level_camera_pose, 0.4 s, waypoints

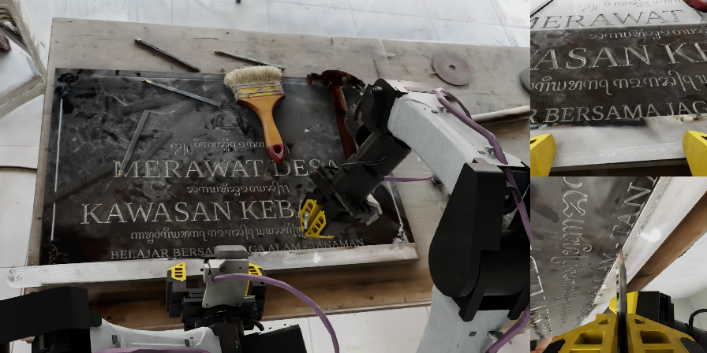R 214 643 304, -42 80 -42, 47 -20 -86, 6. L 74 688 243, -9 43 90, 99 0 10, 84. Camera 719, 19 84 51, 98 -22 0
R554661326458580458547480414006 L518672311491543590599500510084

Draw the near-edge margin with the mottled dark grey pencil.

R569662326463585462548483414000 L517679308490551586600504509085
